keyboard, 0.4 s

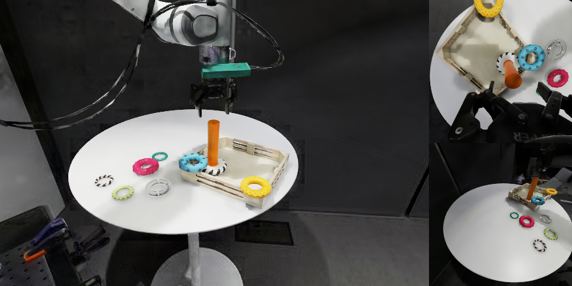R -1 302 734, 0 100 0, -96 0 -27, 88. Camera 520, 0 48 88, 100 0 0

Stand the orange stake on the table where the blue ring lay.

> d1 f18 w1
